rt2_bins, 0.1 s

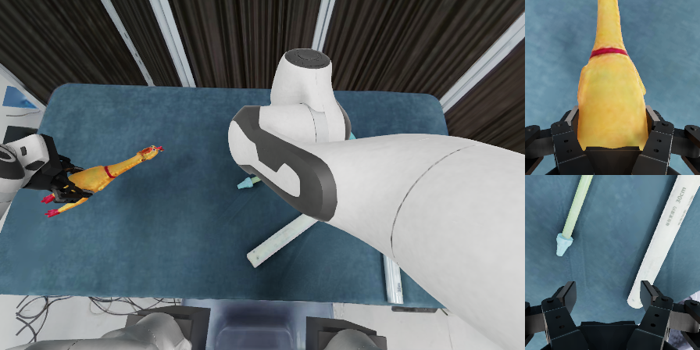R 409 -21 201, -19 12 -97, -58 -81 2, 64. L 375 480 147, 20 -27 -94, -84 -55 -2, 59. Camera 144 -19 844, 38 4 -92, 8 -100 -1

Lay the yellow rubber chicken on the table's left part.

0 124 117 126 127 126 133 62 128 135 121 128 128 128 199
